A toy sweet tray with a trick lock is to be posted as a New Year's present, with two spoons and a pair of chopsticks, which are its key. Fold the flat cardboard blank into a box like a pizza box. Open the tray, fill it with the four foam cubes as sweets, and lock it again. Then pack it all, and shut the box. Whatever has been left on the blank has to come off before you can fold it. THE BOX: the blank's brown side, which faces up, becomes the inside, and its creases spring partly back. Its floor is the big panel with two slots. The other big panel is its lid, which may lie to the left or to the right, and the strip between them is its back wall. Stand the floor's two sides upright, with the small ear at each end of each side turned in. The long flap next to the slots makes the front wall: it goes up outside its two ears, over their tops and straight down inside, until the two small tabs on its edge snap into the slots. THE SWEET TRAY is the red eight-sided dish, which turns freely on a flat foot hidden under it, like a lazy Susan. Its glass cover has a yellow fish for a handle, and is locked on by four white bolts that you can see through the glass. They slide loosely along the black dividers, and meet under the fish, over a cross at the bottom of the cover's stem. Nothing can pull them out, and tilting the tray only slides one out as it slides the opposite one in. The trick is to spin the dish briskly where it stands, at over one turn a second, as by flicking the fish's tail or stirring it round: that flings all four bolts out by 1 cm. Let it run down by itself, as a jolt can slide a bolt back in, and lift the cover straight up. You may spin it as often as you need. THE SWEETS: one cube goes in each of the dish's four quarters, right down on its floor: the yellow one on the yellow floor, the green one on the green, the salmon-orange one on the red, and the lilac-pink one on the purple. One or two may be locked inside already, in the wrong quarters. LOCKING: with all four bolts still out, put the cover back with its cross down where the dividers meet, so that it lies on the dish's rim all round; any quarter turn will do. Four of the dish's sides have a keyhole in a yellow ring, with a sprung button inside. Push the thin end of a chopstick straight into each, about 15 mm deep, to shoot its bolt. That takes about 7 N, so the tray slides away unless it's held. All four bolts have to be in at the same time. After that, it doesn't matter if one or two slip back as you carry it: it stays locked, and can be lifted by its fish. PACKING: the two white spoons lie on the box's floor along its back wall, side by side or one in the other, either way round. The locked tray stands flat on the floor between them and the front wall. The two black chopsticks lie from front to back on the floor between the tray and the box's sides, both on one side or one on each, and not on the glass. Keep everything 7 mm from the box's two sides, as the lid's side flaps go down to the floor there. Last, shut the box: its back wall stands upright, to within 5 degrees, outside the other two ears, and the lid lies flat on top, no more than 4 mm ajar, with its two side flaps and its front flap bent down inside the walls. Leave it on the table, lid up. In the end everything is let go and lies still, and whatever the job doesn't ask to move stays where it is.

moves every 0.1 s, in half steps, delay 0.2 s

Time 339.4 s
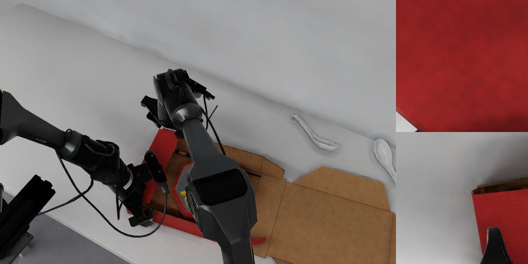C553 R479716420494596529587519454045 L465744384523597509538499408100

R464530503499480490500
R490552499493490491500
R510564495489494491500
R521564490487494491500
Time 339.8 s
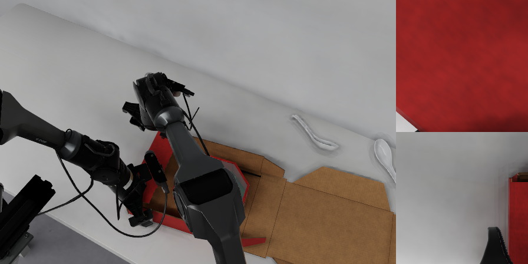C553 R472721421495596529592516465045 L465744384523597509538499408100

R517542493493496493500
R514536497496496496500
R512540497
R510546497
